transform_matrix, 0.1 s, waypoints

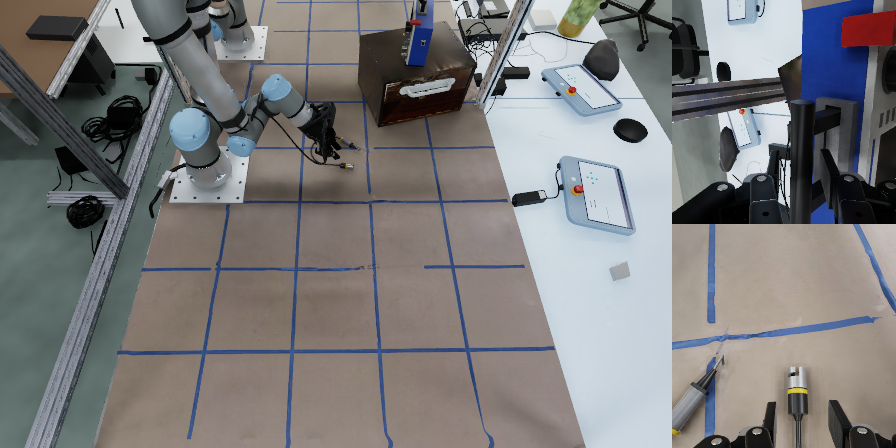R 440 -335 79, 57 -9 -82, -15 -99 1, 39. L 722 30 392, 70 -11 -71, -70 9 -70, 32. Camera 436 -1136 1006, 0 49 -87, 100 -1 0
right matrix: 0.810 -0.147 0.568 0.440 -0.117 -0.989 -0.089 -0.335 0.575 0.006 -0.818 0.079; gripper: 0.039
left matrix: -0.142 -0.703 0.697 0.722 -0.990 0.095 -0.105 0.030 0.008 -0.705 -0.709 0.392; gripper: 0.032

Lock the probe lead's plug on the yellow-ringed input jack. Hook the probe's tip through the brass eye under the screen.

right matrix: 0.814 -0.147 0.563 0.441 -0.118 -0.989 -0.088 -0.335 0.569 0.006 -0.822 0.078
left matrix: -0.141 -0.704 0.695 0.687 -0.990 0.096 -0.105 0.030 0.007 -0.703 -0.711 0.432; gripper: 0.031
